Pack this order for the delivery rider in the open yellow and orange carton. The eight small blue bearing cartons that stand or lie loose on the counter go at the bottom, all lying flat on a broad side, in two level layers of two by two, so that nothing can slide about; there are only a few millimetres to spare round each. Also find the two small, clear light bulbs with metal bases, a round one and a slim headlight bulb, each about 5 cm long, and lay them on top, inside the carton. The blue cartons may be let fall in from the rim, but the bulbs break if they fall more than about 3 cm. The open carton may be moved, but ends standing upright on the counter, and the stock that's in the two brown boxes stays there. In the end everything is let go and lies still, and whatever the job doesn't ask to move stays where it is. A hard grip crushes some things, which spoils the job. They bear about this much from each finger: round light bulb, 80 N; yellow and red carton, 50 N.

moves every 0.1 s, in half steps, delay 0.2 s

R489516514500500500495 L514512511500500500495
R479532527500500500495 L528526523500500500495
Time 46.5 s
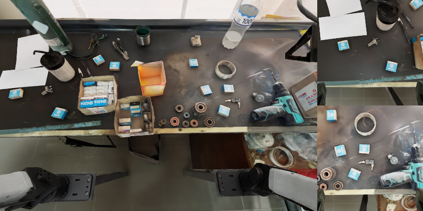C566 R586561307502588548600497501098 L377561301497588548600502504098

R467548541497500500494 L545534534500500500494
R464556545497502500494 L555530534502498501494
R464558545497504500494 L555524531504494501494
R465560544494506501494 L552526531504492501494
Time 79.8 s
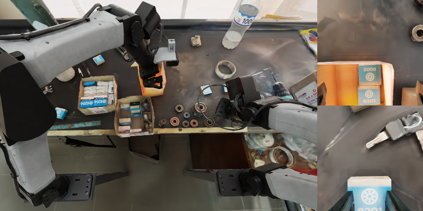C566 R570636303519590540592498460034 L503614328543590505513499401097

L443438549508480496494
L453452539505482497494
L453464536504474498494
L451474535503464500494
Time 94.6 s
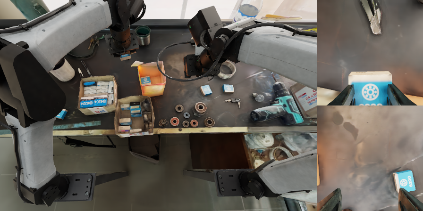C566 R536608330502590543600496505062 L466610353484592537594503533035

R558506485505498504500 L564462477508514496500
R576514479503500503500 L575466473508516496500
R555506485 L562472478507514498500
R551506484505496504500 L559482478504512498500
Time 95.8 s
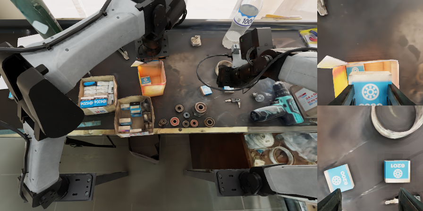C566 R569619326506590543600496495062 L494604343496590543599499512035

R520500491505494504500 L510534500
R522502489505494504500 L506534499
R519502489506494502500 L501538496
R514500488506494502500 L501538493
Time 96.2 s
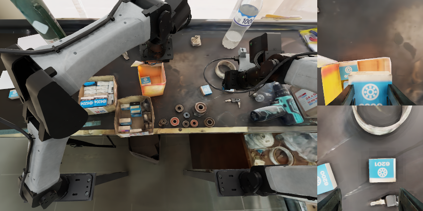C566 R574621325507590542600496494062 L497606342497590543599498511035

R508496491505494504500 L502530494
R506494492505494504500 L501526496
R508494493506494502500 L501526496
R511498493506496502500 L501526496
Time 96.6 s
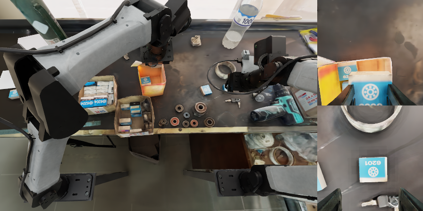C566 R578623325507591542600495493062 L497608342497590543599498511035

R509498492506496502500 L501526496
R502496491505496504500 L499526494
R498494493505494504500 L498522496
R495492493505494504500 L497516497
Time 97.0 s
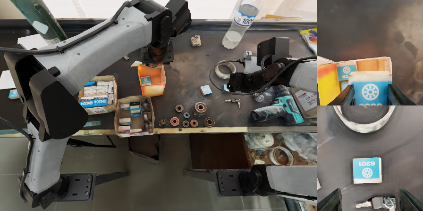C566 R580623325507590542600495493062 L498608342497590543599498511035

R496494492505494504500 L497508503
R496492492506496502500 L499506502
R497492495
R498494499
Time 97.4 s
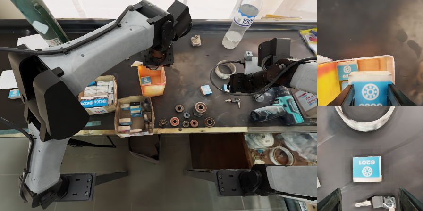C566 R580623324506590543600496494062 L498611342494590543599500512035

hold
hold
hold
hold
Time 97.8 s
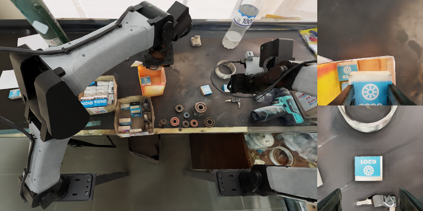C566 R580623324505589545600497495062 L497611342494590543599501512035

hold
R500520510 L499504502
R498538519497500500500 L499508502
R498542512 L497508503
R498554506490500500500 L497506503
R497544510 L497504503498498499500
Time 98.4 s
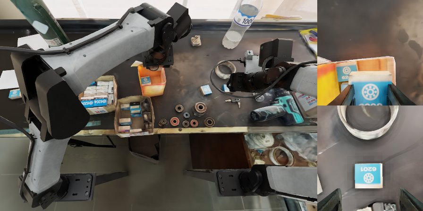C566 R580624326505588547600497495062 L498612342494590543599501512035

R497546507493500499500 L495506503
R496546502492498501500 L495506503
R496542502492500501500 L495504503
R494534498492498501500 L496504505
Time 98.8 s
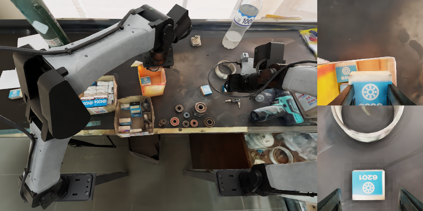C566 R580629329505588547600497495062 L498613342494590543599501512035

R494534498492500501500 L496504505
R494532501494500501500 L496504505
R496536502493500499500 L495504503
R496536499492500501500 L495504503
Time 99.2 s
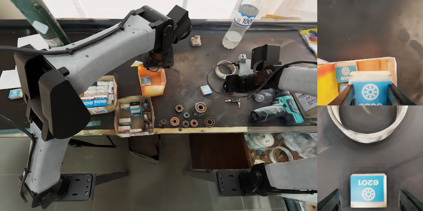C566 R580631330505588547600497495062 L498613342494590542599501512035

R497530495492500501500 L496502502
R495522496494500501500
R495520496
R494520495494500501500
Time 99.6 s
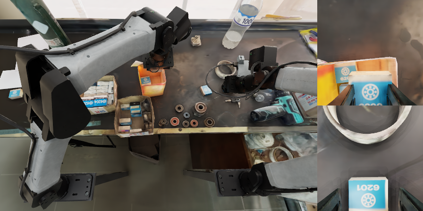C566 R580633330505589546600497496062 L498614342494590542599501512035

R495520493493500499500
R497516495494500501500
R500510497
R498506499 L497498503
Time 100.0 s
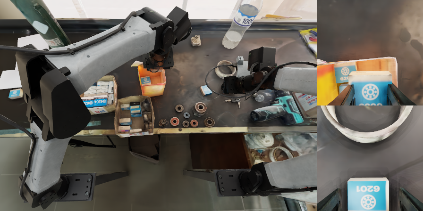C566 R580635330505589545600497496062 L498614342494590542599501512035

L497498503
hold
hold
hold
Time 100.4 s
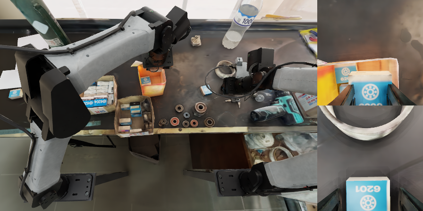C566 R580636330505590544600497496062 L497614342494591542599501512035

hold
R500498500500500500492 L502496501501500498540
R500498500500500500492 L500496500501500498540
R499498502500500500484 L501498498500500500540
R499498502500500500484 L498498496500500500525
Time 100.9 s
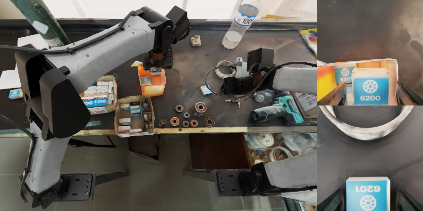C566 R580636330505590544600497496056 L498614342495590542599500512064

R500498500500500500484 L500498497500500500514
R500498500500500500484
R500498500500500500484 L501494498
R500498500500500500484 L500494500
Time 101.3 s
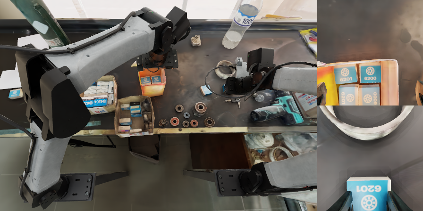C566 R580636330505590544600497496036 L497615342494591542599500512098

R500498500500500500492 L500494500
R499498502500500500492 L500494500
R499498502500500500492 L500496500
L500494500
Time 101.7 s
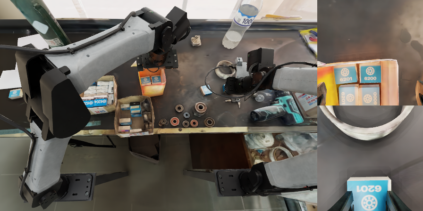C566 R580636330505590544600497496035 L497615342494591542599500512098

L500494500
L500496500
L501496498
L500496500
L500496500
L500494500
L500494500
L500494500
L500494500
L500494500
L500496500
hold
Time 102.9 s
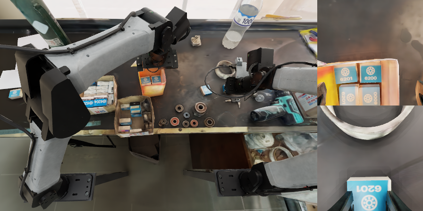C566 R580636330505590544600497495035 L497615342494591542599500512098

hold
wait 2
R488478503500500500507 L489482494500500500495
R476458504 L476466488500500500495
R460438509 L455452479500500500494
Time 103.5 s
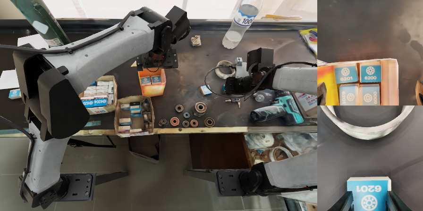C566 R579636329505590543600497496035 L497614342495590542599500512097

R454418519510502500500 L439450474499502502494
R453408524514504498500 L433456472499504502494
R450412524514506498500 L431474471499508504494
R447422519511504499500 L433488469497512503494
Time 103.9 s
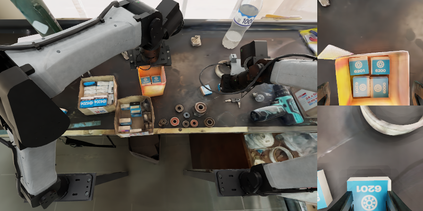C566 R571630328502592539600498500035 L490606338495590543599499514089

R442428518511504499500 L431496465496514505494
R462442516511506499500 L450500476496512505494
R459444516511506499500 L450502476497512503494
R453446514508504499500 L446506472497514503494
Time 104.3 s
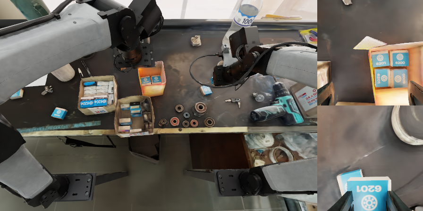C566 R560621330501592540600498502035 L478602333495590543599499512080

R436442515510502500500 L431510465496514505494
R453456516510504500500 L449504477497512503494
R453470514507504498500 L452508477497514503494
R450480511503504497500 L447516473495516503494
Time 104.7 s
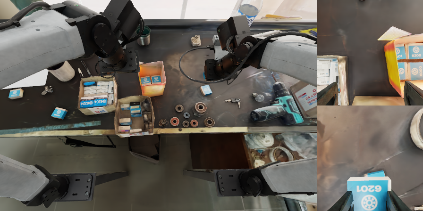C566 R549613331499591542600499505035 L468602328497590544600499510071

R433478513503500497500 L434520465493516505495
R453484514 L452512477497514503500
R453484514504504498500 L455512476497516503500
R446488513503504497500 L449518471496518502500
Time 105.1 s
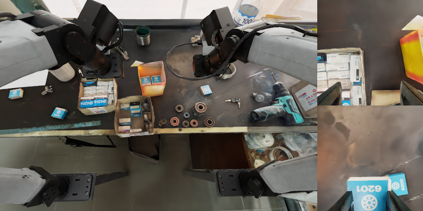C566 R539610331498591542600499507035 L459602324497590544600499507064

R429486515504500498500 L434524465495518503500
R449490513 L456518475495516503500
R452490512504502498500 L459516475495518503500
R446490513 L453520472495518503500
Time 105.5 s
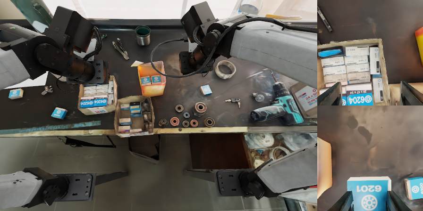C566 R528607332497591542599499510035 L449603319499589545600499504063

R428490516504500495500 L435524466495518503500
R449494513 L456516478496518502500
R450492514504502498500 L459516477496520502500
R446490516 L454520474496520502500
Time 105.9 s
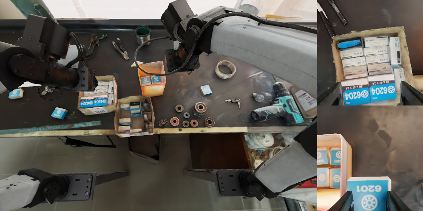C566 R515606333495591542599499514035 L438605314500590545600500500063

R427488518506502499500 L441524465496520502500
R446496513 L460518476496520502500
R452500515504502498500 L460518476496522502500
R452500518504502495500 L451522471496522499500
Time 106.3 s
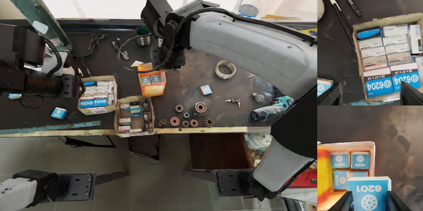C566 R503604333494591542599499516035 L428606309501589545600501497063

R438498522 L438524466496522499500
R444508519504502498500 L439526464496524499500
R455516521 L444530465496526499500
R468520523504504498500 L445534463496526499500
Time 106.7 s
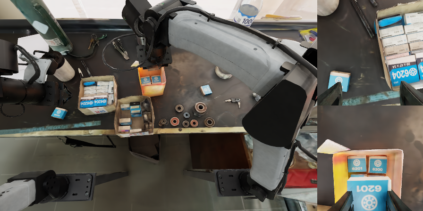C566 R493604334494591542598499518035 L416608304501589545600501494063

R483522525505504497500 L451540466496528499500
R492522519504504495500 L459542472497526497500
R499518517504504495500 L469540478498526496500
R502512517504504498500 L483530489498522496500
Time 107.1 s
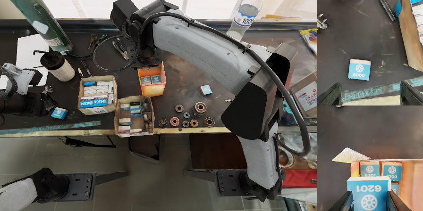C566 R486607336493591542598499519035 L404612298502590543600502491063

R503506515 L495536493498520496500
R504504514 L498540496497518495500
R504504514 L499542494495514493500
R504504514 L501538496495512493500
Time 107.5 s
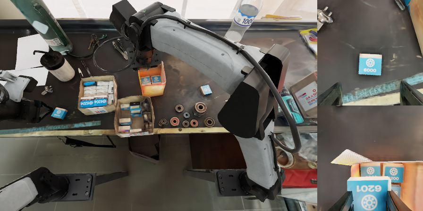C566 R486608337493591541598499519035 L399616295504589544599503485063

R504504514 L503534497497510495500
R504504514 L504528498496508492500
R504504511 L507528498496508492500
R504500508 L506530499496508492500
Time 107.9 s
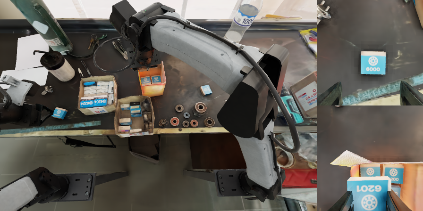C566 R486609337494591542598498518035 L398620294504590544598504482063

R502498504 L508532499495508493500
L510530498493506492500
L510524498495506493500
L508520499495506493500
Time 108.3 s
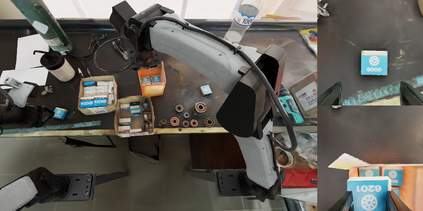C566 R486609338495590543598497518035 L397622294505590544598504482063

L508518499495506493500
L508516499495506493500
L508516499495506493500
L508516499495506493500
L507512501498506493500
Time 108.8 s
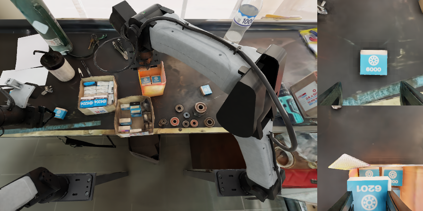C566 R486609338495590543598497518035 L398623294505590544598503482063

L504504501
hold
hold
hold
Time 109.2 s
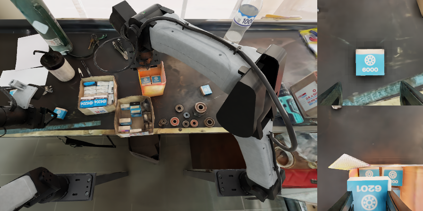C566 R486609338495590543598497518035 L399625294509590542598500479063

hold
hold
R500504500 L501520511
R502510501 L503536518
R503512500 L507540513
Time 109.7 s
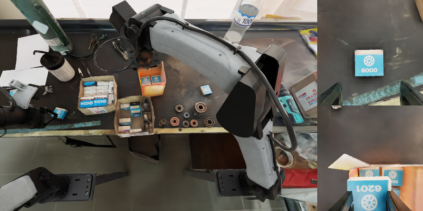C566 R486609338495590543598497518035 L398625294509590543598500479063

R507518495 L515540507494498498500
R511522493 L512534510
R512524492497500495500 L512532507
R512524492497500495500 L510530503493496499500
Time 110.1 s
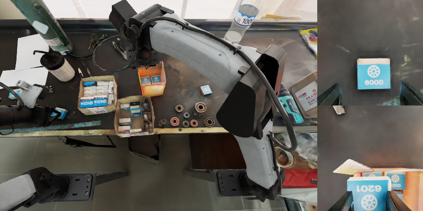C566 R485609339493589545598499517035 L398629297509589544598501478063

R512520492497500495500 L507526503494498501500
R512516492497500495500 L504520501
R512516492 L506520499
R512516494 L507520501
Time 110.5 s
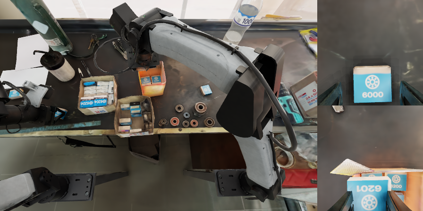C566 R485611339493589545598499517035 L399633299510589544597500478063

R513518493497500495500 L507524501
R513518493497500495500 L506520499
R513516493497500495500 L505516497494496501500
R513514493497500495500 L505510497
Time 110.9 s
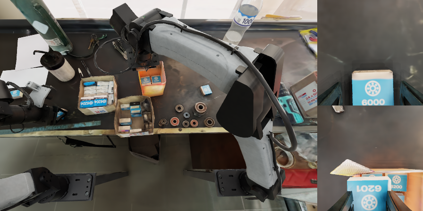C566 R485611339493589545598499517035 L399636300510589544597500477063

R512514494 L505508497
R512514494 L505508497
R509508495 L504508498
R508504496 L503506497
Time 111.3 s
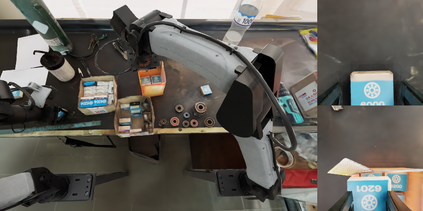C566 R485612339494590544598498517035 L400637300511590543597499478063

R506498499
R503496500
R502492501
R502492501
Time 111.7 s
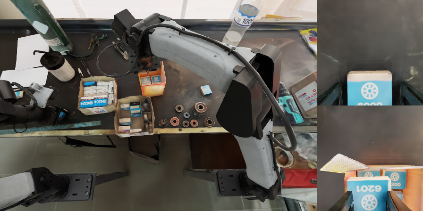C566 R486614338495590543598497517035 L400638300509590542598500479063

R502492501
R500492500
R500492500
R500492500
R500492500
R500492500500498503540 L500500500502500501492
R498492499500498503540 L500498500502500501492
R498494499500498503540 L500498500500500500484
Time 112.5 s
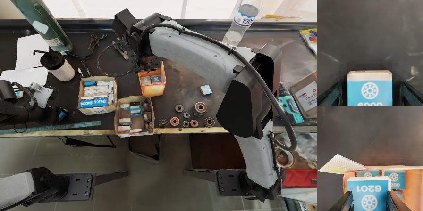C566 R486614338496590543598497517045 L400638300509590542598500479061

R496500499499500502524 L499496502500500500484
R497506497497500500513 L499496502500500500484
R498506499 L499496502502500501484
R497506497 L499496502502500501484
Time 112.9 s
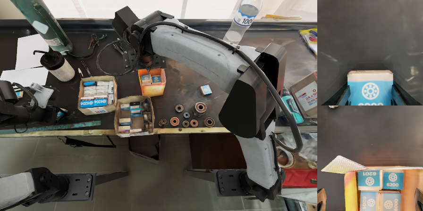C566 R486612339495590544598497517096 L400638300509590542598500479041

R498506499 L499498502500500500484
R498506499 L499498502500500500492
R498506499 L499496502500500500492
R497504500 L499496502502500501492
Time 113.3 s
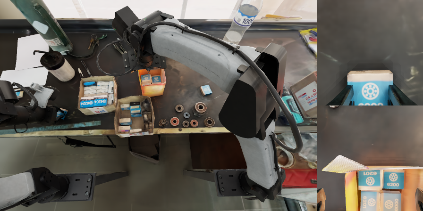C566 R486612338494590544598498517097 L400638300509590542598500479036

R499504502
R497502503
R497504503
R497506503
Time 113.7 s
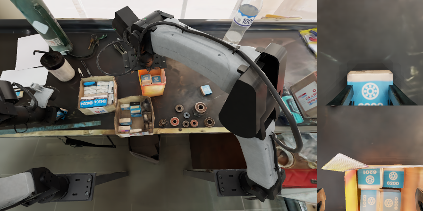C566 R486612338494590543598498518097 L400638300509590542598500479036

R499508502
R500508500
R500510500
R500508500
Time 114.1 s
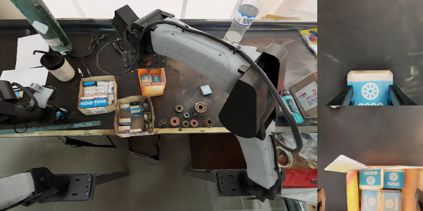C566 R486612338494590544598498518097 L400637300509590542598500479036

R500506500
hold
hold
hold
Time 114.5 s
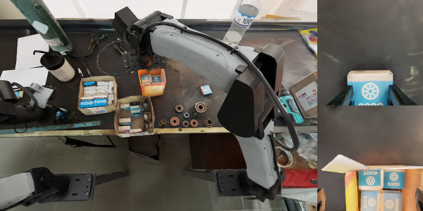C566 R486613338495590543598498518097 L400637300509590542598500479037

R507476495501498498495 L512480504500500500507
R512454489501498498495 L524460509
R527444488503488500494 L533436516
R539436490505478504494 L530420529506496499500
R553430486505470504494 L529418531507494501500
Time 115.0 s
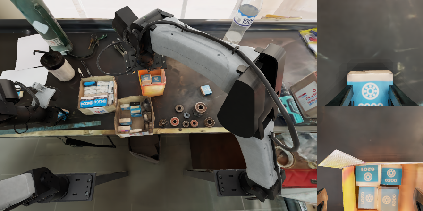C566 R487612337496591541598496518092 L404635298510591540597499477037

R557434487506464505494 L533422532506498499500
R555450483505460504494 L539424528504504501500
R554468477503456500494 L540422530504508501500
R538478479501466498494 L526442526504504501500
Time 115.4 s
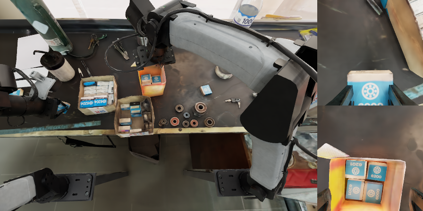C566 R495605337490590542596497528083 L411623301511591540597499474037

R535480479503464500494 L530444527504510501500
R538482479503462503494 L540444524502518501500
R549480478503458503494 L553434530504524501500
R552480480503456503494 L558436536504530501500
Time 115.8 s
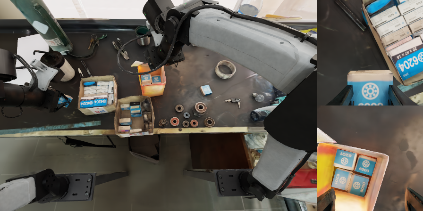C566 R502605336486591540591497541075 L417615304514591539595499469037

R549482478505452504494 L563446533503532500500
R539486477505452504494 L557460531500532500500
R540490476503450503495 L566470530500534500500
R540494476503448503500 L575474532500538500500
